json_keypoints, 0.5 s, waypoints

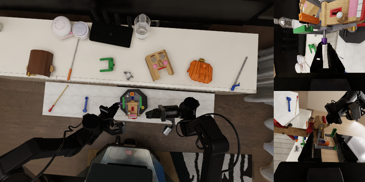R 319 -87 108, -14 99 1, -18 -3 98, 44. L 352 54 124, 67 -46 -59, -69 -8 -72, 12. Camera 384 -34 870, 5 1 -100, 8 -100 -1
{"right": {"points": [336.0, -205.3, 106.9, 324.9, -85.5, 76.3, 313.6, -87.5, 139.3]}, "left": {"points": [272.1, 109.2, 194.6, 340.9, 52.7, 112.6, 363.1, 55.1, 135.8]}}

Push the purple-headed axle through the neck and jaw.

{"right": {"points": [336.1, -205.3, 106.9, 324.9, -85.4, 76.3, 313.6, -87.6, 139.4]}, "left": {"points": [273.4, 91.0, 195.8, 346.6, 35.3, 118.2, 360.4, 36.9, 132.6]}}
